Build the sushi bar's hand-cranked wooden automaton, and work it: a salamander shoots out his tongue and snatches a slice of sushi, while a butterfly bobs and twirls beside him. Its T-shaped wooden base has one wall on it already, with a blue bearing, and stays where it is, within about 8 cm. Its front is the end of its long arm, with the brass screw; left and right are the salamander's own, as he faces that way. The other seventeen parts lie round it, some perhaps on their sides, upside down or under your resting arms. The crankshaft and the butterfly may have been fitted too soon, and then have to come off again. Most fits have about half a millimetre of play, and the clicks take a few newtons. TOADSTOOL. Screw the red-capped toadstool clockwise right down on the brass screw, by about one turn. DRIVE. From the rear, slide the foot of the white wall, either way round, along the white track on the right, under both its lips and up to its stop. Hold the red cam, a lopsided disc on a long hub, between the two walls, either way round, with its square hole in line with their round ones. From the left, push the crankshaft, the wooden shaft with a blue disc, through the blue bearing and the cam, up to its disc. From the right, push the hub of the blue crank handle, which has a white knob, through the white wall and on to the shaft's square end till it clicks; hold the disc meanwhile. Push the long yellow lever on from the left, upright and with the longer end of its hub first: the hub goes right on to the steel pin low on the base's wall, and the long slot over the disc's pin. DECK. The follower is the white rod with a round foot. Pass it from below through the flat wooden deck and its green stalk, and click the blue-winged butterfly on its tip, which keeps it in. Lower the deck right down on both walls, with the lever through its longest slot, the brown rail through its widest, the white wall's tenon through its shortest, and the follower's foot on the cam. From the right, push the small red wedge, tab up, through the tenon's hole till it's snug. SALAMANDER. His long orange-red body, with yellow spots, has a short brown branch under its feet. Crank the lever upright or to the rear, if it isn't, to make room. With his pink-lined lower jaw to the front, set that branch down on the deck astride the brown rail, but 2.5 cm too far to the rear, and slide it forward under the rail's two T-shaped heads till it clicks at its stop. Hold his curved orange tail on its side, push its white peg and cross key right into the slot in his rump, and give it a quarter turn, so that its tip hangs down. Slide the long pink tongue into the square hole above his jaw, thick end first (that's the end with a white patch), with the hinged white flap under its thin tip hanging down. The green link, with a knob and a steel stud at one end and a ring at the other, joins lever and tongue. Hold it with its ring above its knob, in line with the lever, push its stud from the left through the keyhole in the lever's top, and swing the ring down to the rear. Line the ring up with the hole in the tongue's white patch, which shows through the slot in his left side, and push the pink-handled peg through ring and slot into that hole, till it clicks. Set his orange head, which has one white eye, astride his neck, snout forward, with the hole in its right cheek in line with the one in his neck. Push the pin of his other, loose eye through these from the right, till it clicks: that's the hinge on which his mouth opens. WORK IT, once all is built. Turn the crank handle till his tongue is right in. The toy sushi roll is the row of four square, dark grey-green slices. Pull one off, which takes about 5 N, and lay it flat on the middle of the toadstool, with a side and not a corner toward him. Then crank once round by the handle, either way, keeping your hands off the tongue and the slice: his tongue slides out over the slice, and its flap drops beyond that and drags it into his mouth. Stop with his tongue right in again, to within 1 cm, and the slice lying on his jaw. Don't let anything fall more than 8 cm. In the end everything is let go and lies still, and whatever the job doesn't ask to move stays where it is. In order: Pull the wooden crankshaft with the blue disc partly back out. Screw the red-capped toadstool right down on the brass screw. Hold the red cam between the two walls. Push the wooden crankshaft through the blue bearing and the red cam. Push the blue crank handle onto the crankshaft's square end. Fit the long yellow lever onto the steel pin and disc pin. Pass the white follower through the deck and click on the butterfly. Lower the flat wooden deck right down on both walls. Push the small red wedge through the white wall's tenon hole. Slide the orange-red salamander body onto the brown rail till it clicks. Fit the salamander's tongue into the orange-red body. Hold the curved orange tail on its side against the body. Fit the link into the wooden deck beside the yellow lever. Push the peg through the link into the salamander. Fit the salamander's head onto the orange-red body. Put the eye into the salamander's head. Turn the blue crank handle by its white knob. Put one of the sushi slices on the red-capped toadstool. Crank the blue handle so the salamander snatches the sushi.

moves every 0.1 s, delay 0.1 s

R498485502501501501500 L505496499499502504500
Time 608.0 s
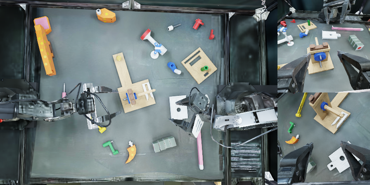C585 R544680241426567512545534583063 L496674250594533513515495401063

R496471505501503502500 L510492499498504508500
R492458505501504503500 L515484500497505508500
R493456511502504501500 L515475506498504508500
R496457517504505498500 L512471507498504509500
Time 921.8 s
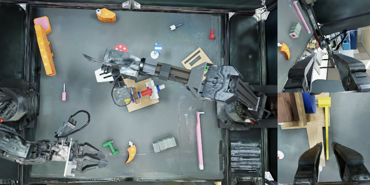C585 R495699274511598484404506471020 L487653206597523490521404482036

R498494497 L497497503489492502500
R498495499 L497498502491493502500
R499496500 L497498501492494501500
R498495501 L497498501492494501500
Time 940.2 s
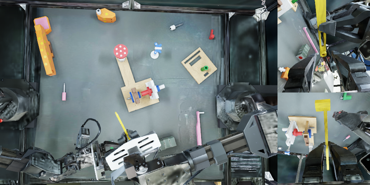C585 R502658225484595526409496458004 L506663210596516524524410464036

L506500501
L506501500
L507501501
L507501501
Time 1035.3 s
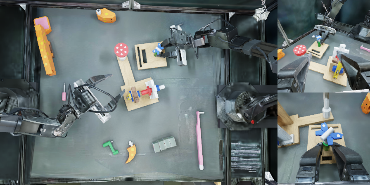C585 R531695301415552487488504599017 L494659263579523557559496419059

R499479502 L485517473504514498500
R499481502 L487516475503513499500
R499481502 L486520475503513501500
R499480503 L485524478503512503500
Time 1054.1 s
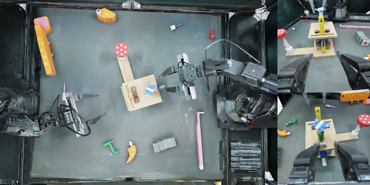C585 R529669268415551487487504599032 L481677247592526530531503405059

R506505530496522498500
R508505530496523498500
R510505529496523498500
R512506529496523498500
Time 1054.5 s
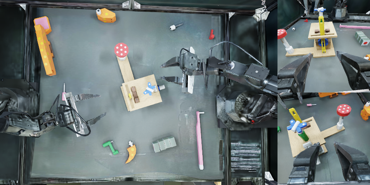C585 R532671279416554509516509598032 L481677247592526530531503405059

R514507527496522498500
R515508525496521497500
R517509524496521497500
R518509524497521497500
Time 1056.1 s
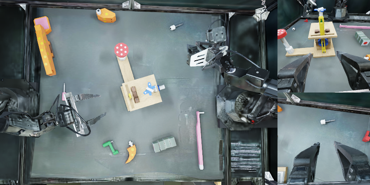C585 R568686309474570566596515523032 L481677247592526530531503405059

R538517504499520492500
R537516503499520491500
R536514502500518491500
R532512501501516492500
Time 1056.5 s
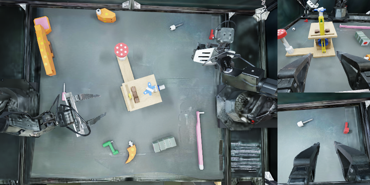C585 R581691310498572569600508496032 L481677247592526530531503405059

R527510501501512492500
R517507501501506494500
R512508504500503495500
R510508506500503496500
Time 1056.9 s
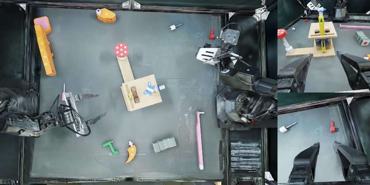C585 R588694311509572569599503484032 L481677247592526530531503405059

R510509507501502496500
R508507507501501497500
R507507506501501497500
R507507505500501497500
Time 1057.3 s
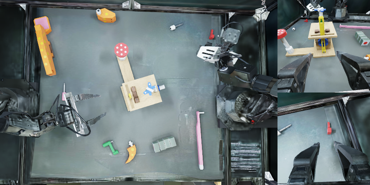C585 R591696313513571569598502479032 L481677247592526530531503405059

R506506505500500497500
R507506505500500497500
R506505503501500497500
R503503502501499497500
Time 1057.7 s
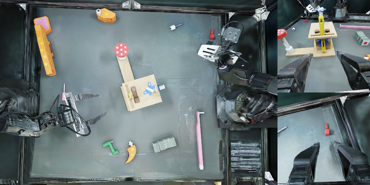C585 R592698314515571569597501477032 L481677247592526530531503405059

R502502501500498497500
R501501501500498497500
R501501501500498497500
R502501501500499497500
hold
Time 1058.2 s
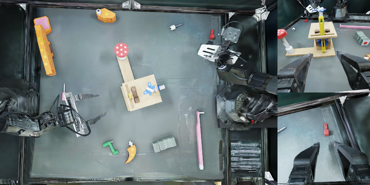C585 R593698314516571569597500477032 L481677247592526530531503405059

hold
hold
hold
R502508508500500502500
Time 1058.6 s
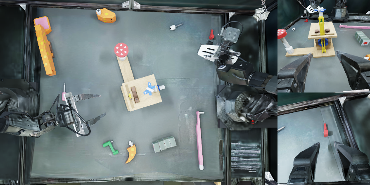C585 R593698314517571569597499478032 L481677247592526530531503405059

R504516515
R506521519500500502500
R506522520
R504517517
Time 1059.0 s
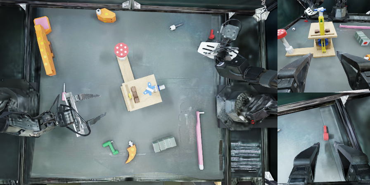C585 R595705320516571569598500478032 L481677247592526530531503405059

R501512515
R498505510501500502468
R498501505501500502468
R498499503500500501483
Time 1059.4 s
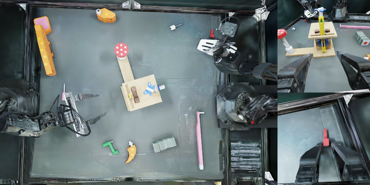C585 R596708323515571569598500479011 L481677247592526530531503405059

R499499501500501501490
R499499501500501502490
R499499501500501502490
R499488501
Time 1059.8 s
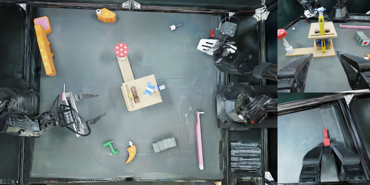C585 R595708323514571569598500479011 L481677247592526530531503405059

R499476501
R499466502
R499465501
R499476502502502502490
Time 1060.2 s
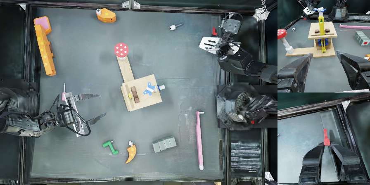C585 R595700323514572568598499480011 L481677247592526530531503405059

R499487502502502502490
R499494502
R498495502
R498496502
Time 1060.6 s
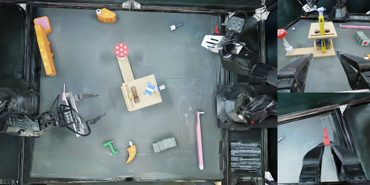C585 R596698323515572568597501478011 L481677247592526530531503405059

R498495502
R498496502
R499498501
hold
hold
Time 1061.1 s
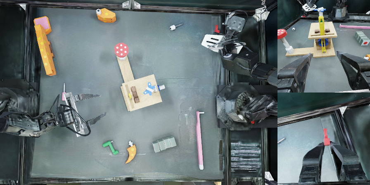C585 R595697323515571569597501478011 L481677247592526530531503405059

hold
R488497501500493501490 L512508503
R475495502500487503490 L525516507500500499500
R473495502500486504490 L528515510
R470494500501484504490 L529517512500500498500
R468493498501483503490 L530521510499501498500
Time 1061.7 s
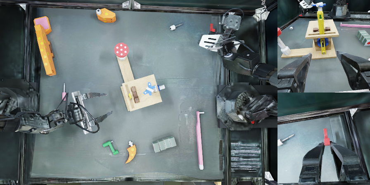C585 R588695324502571570600505492011 L488683249592526530530502405059

R470493498500485503490 L526518510
R467492496500483503490 L525513510
R463490494501480504490 L526511510499500499500
R459488491501477504490 L518505508
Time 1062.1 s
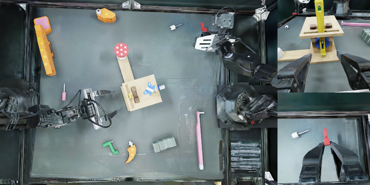C585 R577692323485571569599509513011 L497690252592526528529502404059

R459487488501476504490 L510501506
R461487485501476503490 L505498503
R462487483501476503490 L503497503
R463486480501476502490 L503497503
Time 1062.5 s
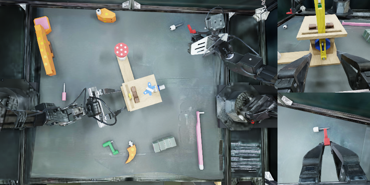C585 R564688319463569562591513540011 L499691253592527528529501404059

R465486479501476502490 L503497503
R467486476502476502490 L502497502
R469486475501477502490
R471487472501476501490
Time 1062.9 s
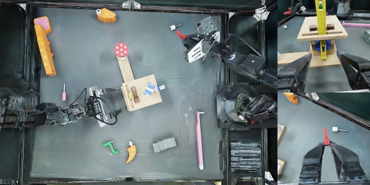C585 R554684311446567551575513564011 L499691253592526529529501404059

R473487471502476501490 L501498501
R477488469502476500490
R478488468502476500490
R481488467502476500490
